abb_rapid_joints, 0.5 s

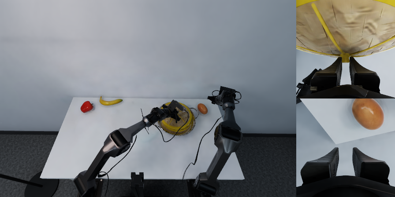R joints -21 120 -106 1 51 0, 504 -487 154, 47 -18 -86, 35 94 0, 23. L joints -49 134 -121 -3 27 3, 430 -200 144, 50 -60 -62, 76 65 -1, 13. Camera -103 4 951, 62 -2 -78, 0 -100 2
T_ROB_R: MoveAbsJ [-20.5,119.9,-106.1,0.5,50.6,-0.3], vmax, fine, tool0;
T_ROB_R: g_MoveTo 22.8;
T_ROB_L: MoveAbsJ [-48.7,134.0,-120.7,-3.2,27.0,3.3], vmax, fine, tool0;
T_ROB_L: g_MoveTo 12.9;

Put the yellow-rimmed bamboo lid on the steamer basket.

T_ROB_R: g_MoveTo 23.8;
T_ROB_L: MoveAbsJ [-48.9,133.0,-121.2,-3.8,26.8,4.0], vmax, fine, tool0;
T_ROB_L: g_MoveTo 0.0;
